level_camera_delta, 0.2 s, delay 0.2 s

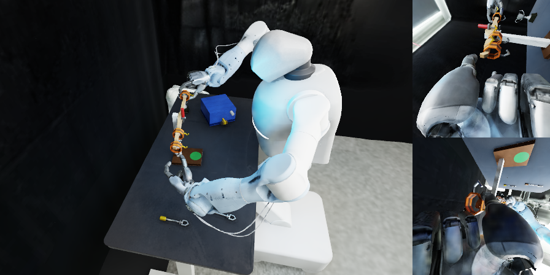R -112 699 1110, -64 66 -40, 72 70 2, 49, tips -58 -64 200, -56 -124 201, -27 -76 98, -7 -80 92, 11 -87 83. L -120 759 684, -5 -22 98, -70 71 12, 63, tips -56 60 200, -56 135 200, -22 76 100, -3 78 94, 16 85 83. Camera 973, 0 67 74, 100 0 0

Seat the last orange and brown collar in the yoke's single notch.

R499503482500500500451i500500500 L500500500500500500502t500500500i500499500
